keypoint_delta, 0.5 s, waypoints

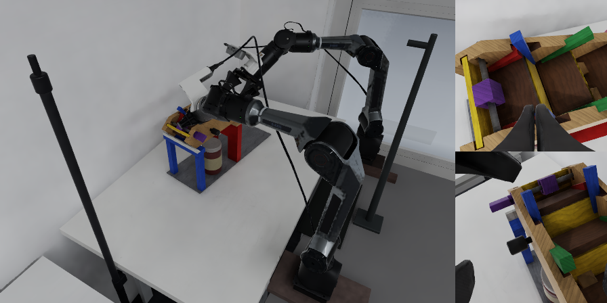R 14 479 863, -69 57 -45, -46 13 88, 88. L -85 490 773, -29 60 74, 79 -29 55, 0. Camera 775, 0 63 78, 100 0 0

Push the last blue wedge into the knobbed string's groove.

R500500500502500496498501504 L492502505503506496501503497
